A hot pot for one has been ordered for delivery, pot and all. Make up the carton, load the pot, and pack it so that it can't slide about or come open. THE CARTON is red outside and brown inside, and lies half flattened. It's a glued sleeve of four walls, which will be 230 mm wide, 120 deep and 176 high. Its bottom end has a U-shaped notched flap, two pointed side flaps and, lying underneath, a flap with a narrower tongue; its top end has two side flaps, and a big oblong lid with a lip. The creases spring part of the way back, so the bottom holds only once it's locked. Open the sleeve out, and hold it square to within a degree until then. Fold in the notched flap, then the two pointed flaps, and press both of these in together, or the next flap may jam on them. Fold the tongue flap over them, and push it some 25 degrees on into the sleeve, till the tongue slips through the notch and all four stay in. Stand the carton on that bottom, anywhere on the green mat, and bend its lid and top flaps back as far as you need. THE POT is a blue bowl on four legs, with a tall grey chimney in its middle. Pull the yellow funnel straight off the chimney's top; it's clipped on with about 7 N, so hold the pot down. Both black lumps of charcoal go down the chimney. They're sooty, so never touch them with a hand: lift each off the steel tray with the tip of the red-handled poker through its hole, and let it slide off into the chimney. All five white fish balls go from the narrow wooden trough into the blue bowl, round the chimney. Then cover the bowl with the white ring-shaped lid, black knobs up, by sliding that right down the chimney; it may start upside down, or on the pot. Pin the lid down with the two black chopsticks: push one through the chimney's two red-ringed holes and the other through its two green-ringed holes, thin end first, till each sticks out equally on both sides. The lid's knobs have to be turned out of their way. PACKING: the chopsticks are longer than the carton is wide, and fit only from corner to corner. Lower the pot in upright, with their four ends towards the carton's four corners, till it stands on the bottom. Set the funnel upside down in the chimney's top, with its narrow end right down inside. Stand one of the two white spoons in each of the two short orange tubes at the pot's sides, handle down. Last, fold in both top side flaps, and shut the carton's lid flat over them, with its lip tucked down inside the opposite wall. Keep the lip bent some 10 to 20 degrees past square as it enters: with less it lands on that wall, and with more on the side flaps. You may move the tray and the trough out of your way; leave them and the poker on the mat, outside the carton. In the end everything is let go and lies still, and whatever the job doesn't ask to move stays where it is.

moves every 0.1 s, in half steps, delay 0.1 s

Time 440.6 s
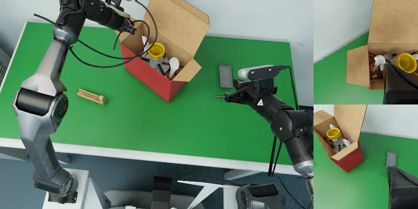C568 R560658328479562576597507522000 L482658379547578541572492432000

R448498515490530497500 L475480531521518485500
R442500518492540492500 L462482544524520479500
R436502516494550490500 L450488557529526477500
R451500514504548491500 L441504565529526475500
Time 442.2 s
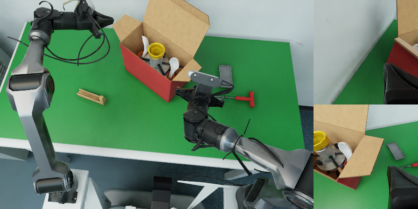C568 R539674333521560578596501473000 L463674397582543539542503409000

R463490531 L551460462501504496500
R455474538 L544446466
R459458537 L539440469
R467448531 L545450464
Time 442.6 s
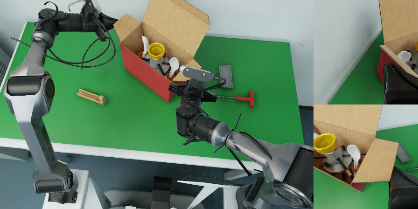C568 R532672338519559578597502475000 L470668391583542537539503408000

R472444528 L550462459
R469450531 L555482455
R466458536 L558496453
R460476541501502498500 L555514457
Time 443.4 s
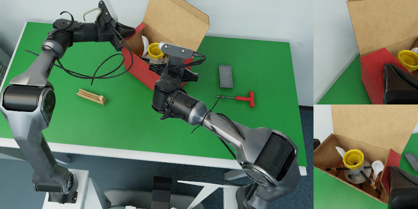C568 R519664349519559579597502475000 L484666380583542538541503409000

R472542528 L518518488
R485528519 L502482499
R492512514 L492454506
R496498509 L493456504
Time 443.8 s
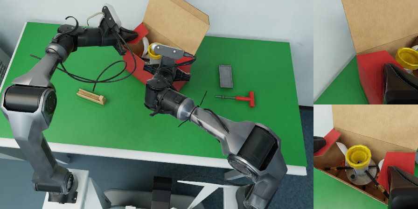C568 R515671353521560578597500474000 L486669379583542538541503409000

R506470500 L486448507
R517446490 L479440511
R520440489 L483452508
R520442489 L491476502
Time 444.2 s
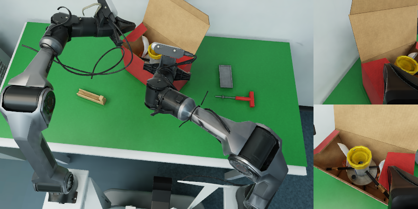C568 R515668353520559578597500475000 L484659381583541538540504408000

R517454490 L497500497
R517464492 L499504496
R515468491 L499504496
R514468493 L501504498
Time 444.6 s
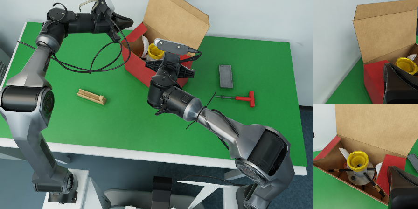C568 R516663351519559578597501476000 L483657381583541538540503409000

R514468493 L501502498
R512470493 L501502496
R512476495 L499504498
R509480496 L499504498
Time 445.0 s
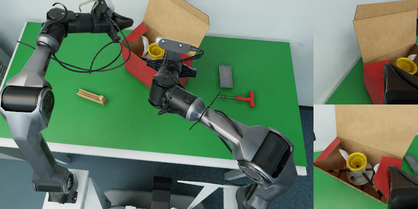C568 R517660351519559578597501476000 L483657381583541538540503409000

R507482498 L501504496
R507484498 L501504496
R507484498 L501504496
R507484498 L499504498
R507484498 L499504498
R507484498 L501504498
R505486497 L501504498
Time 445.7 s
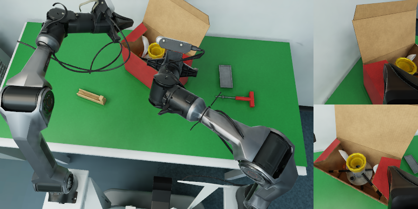C568 R518659350520559578597501475000 L483657381583541538540503408000

R502492499
hold
hold
hold
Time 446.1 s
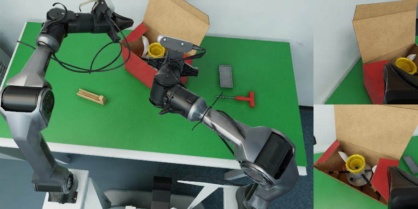C568 R518658350520559579597501475000 L483657381583541538540503408000

hold
hold
hold
hold
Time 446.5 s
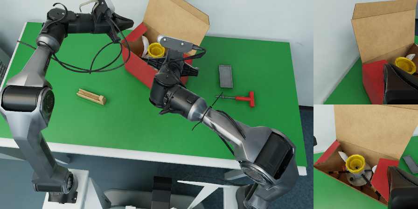C568 R518658350520559579597501475000 L483658381583541537539502408000

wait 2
R531502502496490499500 L502496486497494503500
R559504503494482500500 L501494471492488508500
R581508507491474502500 L500490461491482512500
R558512507491480502500 L504490470496486509500
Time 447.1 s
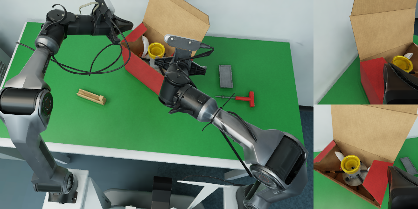C568 R525657350516560579598500479000 L483658378581545538542500409000

R552516514493478502500 L504490468496484509500
R558520524495476503500 L503492464495482511500
R568522531495472503500 L503490457493478513500
R550516523496480501500 L502490469496484509500
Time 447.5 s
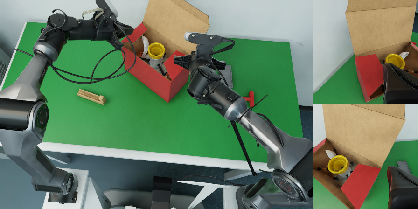C568 R536658353507563578600501491000 L483656372575551542549499413000

R541514534499480502500 L500492467496482507500
R540516546503480503500 L500494461496480509500
R549518558505478503500 L500492452495478511500
R536516545503484503500 L501490465498484508500
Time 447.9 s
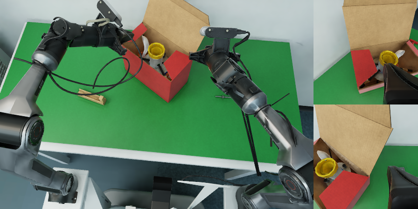C568 R545659359498562578600502501000 L484655365568557546557498418000

R531520547504484501500 L499490465500482506500
R534524559506486502500 L497492458500480508500
R541520573510484501500 L499490448498476508500
R530512558510488503500 L498490462500482506500
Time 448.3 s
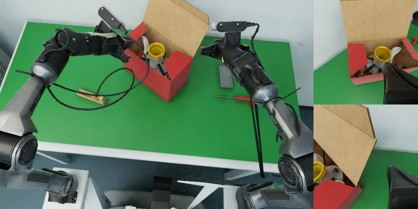C568 R552661367492561579600501509000 L484654358561561551565499424000

R527506563514490502500 L496492482501488502500
R527506571516492500500 L497496497504494501500
R532506583519494499500 L499496502
R502504579514496502500 L500494500
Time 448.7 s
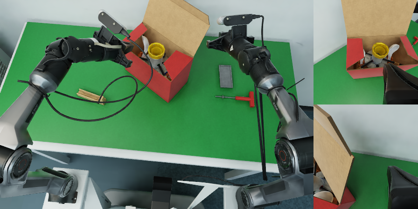C568 R557663377487557581599500516000 L483654354556563553569500427000

R468498574510500503500 L500494500
R463496554507502504500 L500494500
R458476520 L500494500
R453458490 L500494500
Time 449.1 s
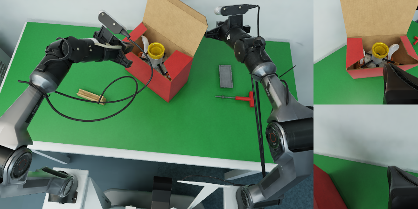C568 R555663387486553584599500516000 L483654354556563553569500428000

R462464486 L500492500
R468446479 L500494500
R469432477
R474440481
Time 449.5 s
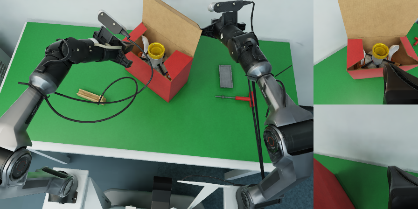C568 R549659385487554583599499516000 L483653354556562554569501428000

R466438472
R462440465
R468454473
R462478463
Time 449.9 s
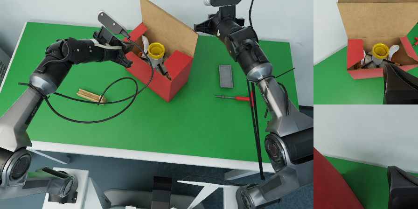C568 R544648380486553584599499517000 L483653354556562555569501428000

R453500452
R458510456
R455518451
R450522445498500501500
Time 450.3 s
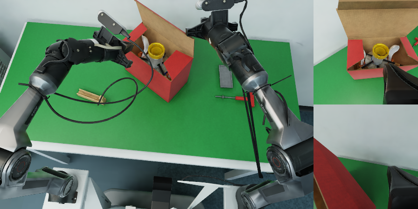C568 R537645373486552584599500516000 L483653354556562555569501428000

R458520454
R455522451
R452520446
R460518454
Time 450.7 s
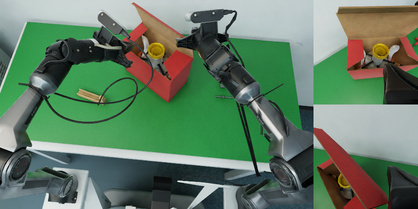C568 R530647365487553584599499516000 L483653354556562555569501428000

R455524451
R448532447
R457528460
R462540465
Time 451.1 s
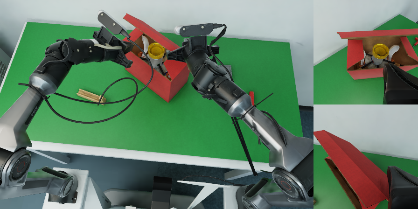C568 R523650357487552584599499515000 L483653354556562555569501428000

R464554466
R463568461
R461572461
R471558470
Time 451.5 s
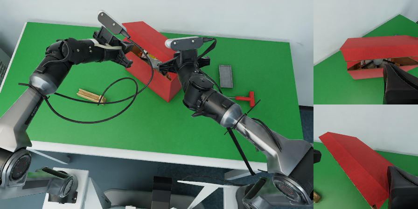C568 R518655352487551585599500515000 L483653354556562555569501428000

R482544483
R490534491495498497500
R501516488495498497500
R507502483495498497500
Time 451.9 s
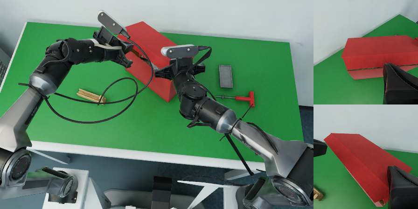C568 R516658349486550586599502515000 L483653354556562555569501428000

R511496480495498497500
R514490479494500498500
R513490483
R510492486
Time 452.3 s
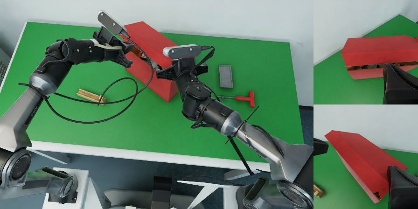C568 R517656347486551585599501516000 L483653354556562555569501428000

R505492489
R504490491
R504488491
R504486491
